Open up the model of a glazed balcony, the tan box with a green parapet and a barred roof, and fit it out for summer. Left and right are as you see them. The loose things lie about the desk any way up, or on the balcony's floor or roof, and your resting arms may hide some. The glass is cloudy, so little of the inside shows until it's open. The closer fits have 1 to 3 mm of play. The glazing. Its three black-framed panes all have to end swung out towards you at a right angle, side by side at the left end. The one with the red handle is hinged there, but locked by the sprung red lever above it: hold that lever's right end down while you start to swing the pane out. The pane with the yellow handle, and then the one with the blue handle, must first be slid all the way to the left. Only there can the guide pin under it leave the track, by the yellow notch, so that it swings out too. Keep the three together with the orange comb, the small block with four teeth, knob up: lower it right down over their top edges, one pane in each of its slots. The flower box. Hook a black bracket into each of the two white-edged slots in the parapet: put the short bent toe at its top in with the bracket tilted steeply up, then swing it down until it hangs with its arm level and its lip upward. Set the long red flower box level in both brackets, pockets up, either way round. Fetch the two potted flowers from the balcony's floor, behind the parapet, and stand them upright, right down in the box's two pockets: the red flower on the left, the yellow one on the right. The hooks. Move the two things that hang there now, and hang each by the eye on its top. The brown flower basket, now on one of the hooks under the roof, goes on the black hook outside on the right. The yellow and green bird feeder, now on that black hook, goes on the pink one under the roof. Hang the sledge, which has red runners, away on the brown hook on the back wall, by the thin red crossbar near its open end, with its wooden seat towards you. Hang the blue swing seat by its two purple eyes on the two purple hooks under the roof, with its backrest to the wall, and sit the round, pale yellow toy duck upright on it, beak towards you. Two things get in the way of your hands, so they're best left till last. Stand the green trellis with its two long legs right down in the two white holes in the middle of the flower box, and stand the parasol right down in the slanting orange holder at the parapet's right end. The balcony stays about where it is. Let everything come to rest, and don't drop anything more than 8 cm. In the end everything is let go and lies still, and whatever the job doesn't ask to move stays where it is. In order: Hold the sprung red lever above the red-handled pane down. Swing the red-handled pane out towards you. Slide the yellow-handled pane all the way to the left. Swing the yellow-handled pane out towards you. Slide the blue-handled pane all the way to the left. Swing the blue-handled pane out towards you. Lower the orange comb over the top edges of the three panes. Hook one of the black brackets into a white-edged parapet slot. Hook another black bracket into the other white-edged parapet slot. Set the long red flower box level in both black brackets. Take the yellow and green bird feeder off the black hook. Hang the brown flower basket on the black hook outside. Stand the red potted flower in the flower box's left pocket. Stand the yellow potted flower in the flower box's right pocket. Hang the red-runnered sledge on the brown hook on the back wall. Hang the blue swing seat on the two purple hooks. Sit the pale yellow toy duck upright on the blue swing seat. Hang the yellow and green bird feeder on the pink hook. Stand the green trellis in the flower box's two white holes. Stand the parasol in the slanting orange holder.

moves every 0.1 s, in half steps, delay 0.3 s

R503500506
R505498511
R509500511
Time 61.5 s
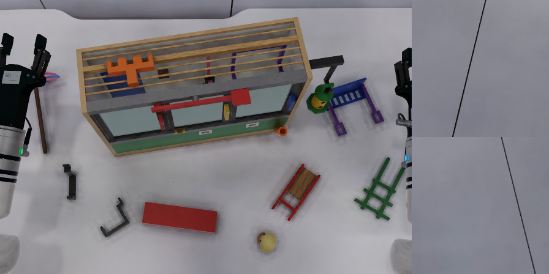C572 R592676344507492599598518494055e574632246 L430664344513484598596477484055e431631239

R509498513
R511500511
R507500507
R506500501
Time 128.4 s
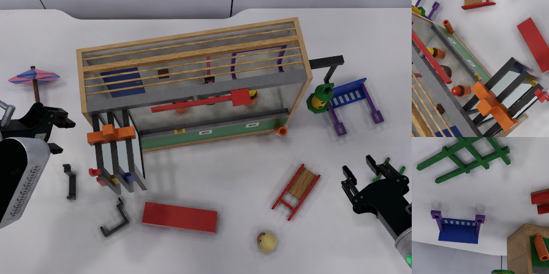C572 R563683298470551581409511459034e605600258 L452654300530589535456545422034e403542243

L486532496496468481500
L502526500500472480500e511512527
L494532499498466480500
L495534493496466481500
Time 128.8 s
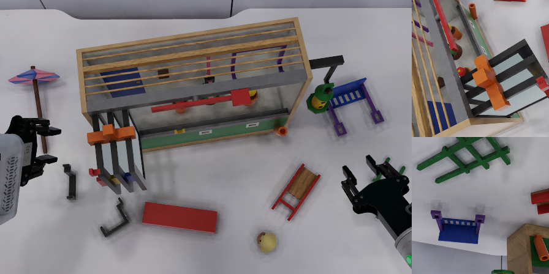C572 R563683298470551581409511459034e605600258 L448661298534585540484547413034e401545244

L498534496498466480500
L495540487498464482500
L494542485498464482500
L498542484498464482500
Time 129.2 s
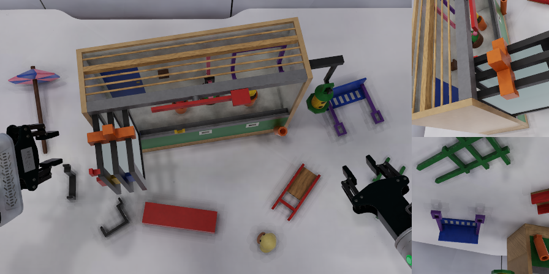C572 R563683298470551581409511459034e605600258 L446666299535581548511547412034e402549249

L496544483498464482500
L498544480498464482500
L498544480500464482500
L500544478502464482500
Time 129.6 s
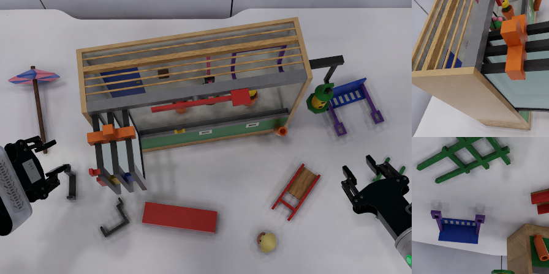C572 R563683298470551581409511459034e605600258 L444674297531577556539544419034e401560252

L501544476502464482500
L499544474502464482500
L499544474502464480500
L499546472504464480500
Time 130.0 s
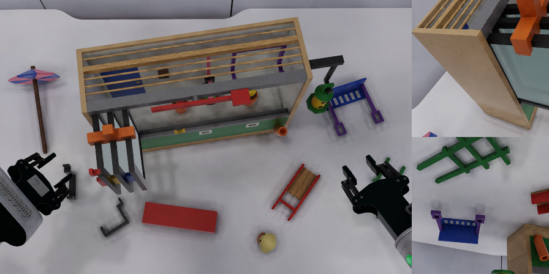C572 R563683298470551581409511459034e605600258 L444681294525572565563539433034e398577252

L501546472506464481500e498600443
L503546470506466479500
L500546468506466479500
L499546470508466479500
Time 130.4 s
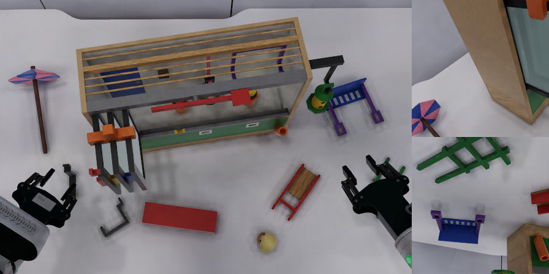C572 R563683298470551581409511459034e605600258 L442689290516566573582532452034e397595246

L503546470508468479500
L503546470508470479500
L501542474510470479500
L502526482508482487500
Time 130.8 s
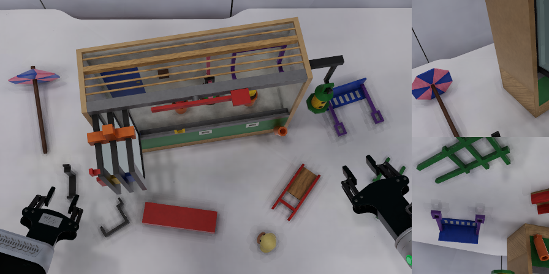C572 R563683298470551581409511459034e605600258 L442698285507560580595521476034e400612234

L503522488505486489500
L497522494507484489500
L499524492505484491500
L501518492505488492500
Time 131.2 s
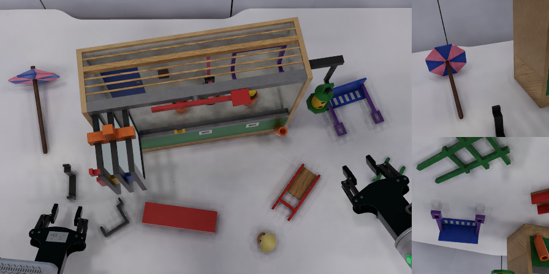C572 R563683298470551581409511459034e605600258 L441705281500555584599510493034e406623224

L500514500503492492500
L498512504503492494500
L495512508502494496500
L497512508502494496500
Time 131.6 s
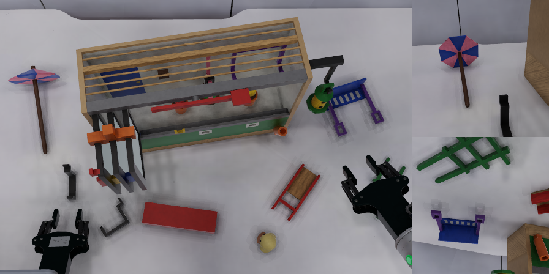C572 R563683298470551581409511459034e605600258 L441709280496552586600504502034e410627220

L497510508502494496500
L502506502
hold
hold
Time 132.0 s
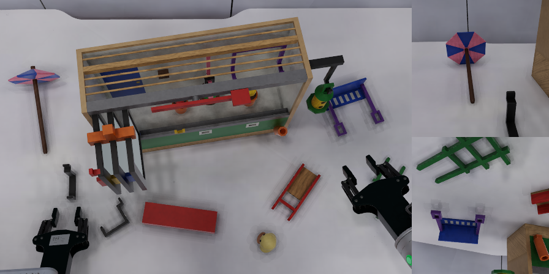C572 R563683298470551581409511459034e605600258 L439711281494550586600501507034e412629219

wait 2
L499498506
L499498512
L498498520
L497498526
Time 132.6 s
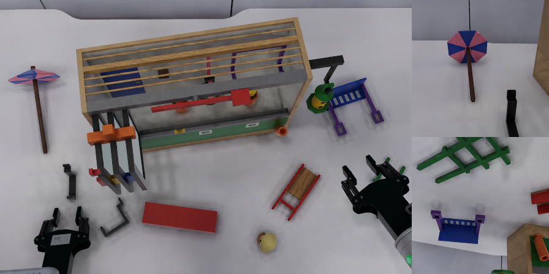C572 R563683298470551581409511459034e605600258 L440712282493550586600500508034e413630219

L497502526
L498506522
L498510520
L500510518
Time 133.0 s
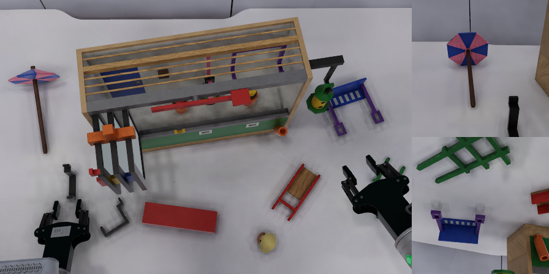C572 R563683298470551581409511459034e605600258 L439712285493550586600500508034e413629221

L500508516
L500506514
L501502508
hold
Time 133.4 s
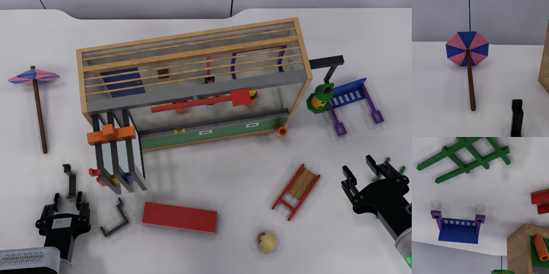C572 R563683298470551581409511459034e605600258 L439714289493550586600500508034e414629223

L500500500500502502466
L500500502500502502466
L500500502500500500478
L498500500500500500489
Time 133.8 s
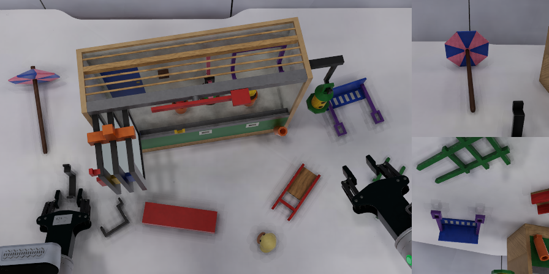C572 R563683298470551581409511459034e605600258 L439714290493550586600500508028e415630223

L500500500500500500489
L500500500500500500489
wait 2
L500488500
L500474500
L498462502
L496458504
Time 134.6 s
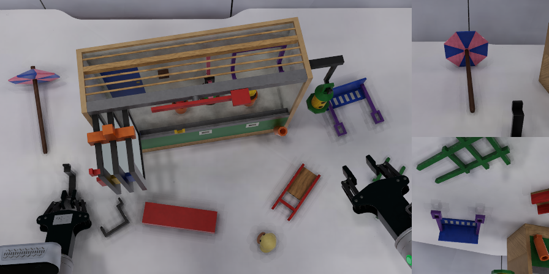C572 R563683298470551581409511459034e605600258 L439714290493550586600500508011e414629224

L496474504
L496490502
hold
hold
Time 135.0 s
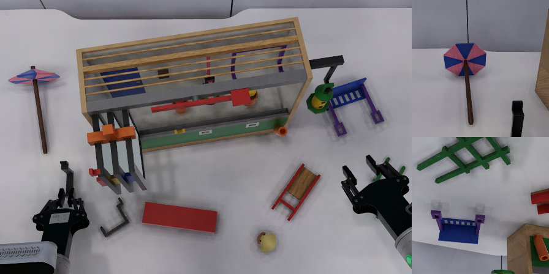C572 R563683298470551581409511459034e605600258 L439707290494550586600500507011e410627224

hold
L508484497494500499490
L517468494490502499490
L535470490481502494490
L548484481471502491490
